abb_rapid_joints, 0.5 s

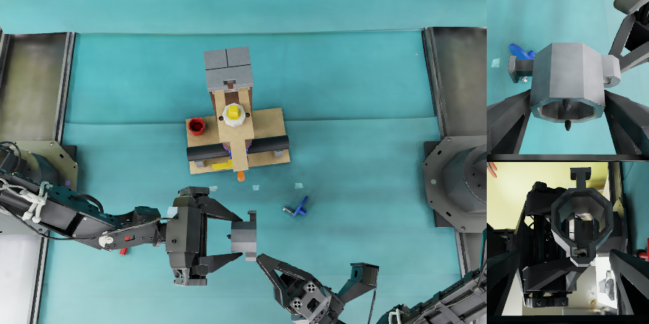R joints 45 31 12 -91 91 -134, -156 -24 166, 70 71 2, -2 4 -100, 67. L joints -23 -1 39 -73 -21 59, -116 22 153, -1 -86 -50, -100 1 0, 50. Camera -158 -3 784, 26 2 -96, 0 -100 -2
T_ROB_R: MoveAbsJ [44.9,31.4,12.4,-90.6,91.4,-133.6], vmax, fine, tool0;
T_ROB_R: g_MoveTo 67.0;
T_ROB_L: MoveAbsJ [-23.2,-1.1,38.9,-72.5,-21.3,59.0], vmax, fine, tool0;
T_ROB_L: g_MoveTo 49.8;

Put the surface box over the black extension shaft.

T_ROB_R: MoveAbsJ [44.4,32.1,13.5,-89.9,90.3,-132.9], vmax, fine, tool0;
T_ROB_L: g_MoveTo 8.0;
